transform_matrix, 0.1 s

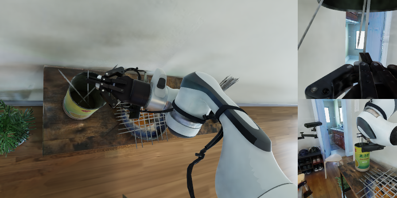R 615 90 294, 30 94 -17, -95 30 1, 3. Camera 447 197 769, 20 -51 -84, -12 -86 49
matrix: -0.058 -0.953 0.298 0.615 -0.156 0.304 0.940 0.090 -0.986 0.008 -0.167 0.294; gripper: 0.003

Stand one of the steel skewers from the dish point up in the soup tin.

matrix: -0.060 -0.953 0.297 0.614 -0.157 0.303 0.940 0.091 -0.986 0.009 -0.168 0.294; gripper: 0.019
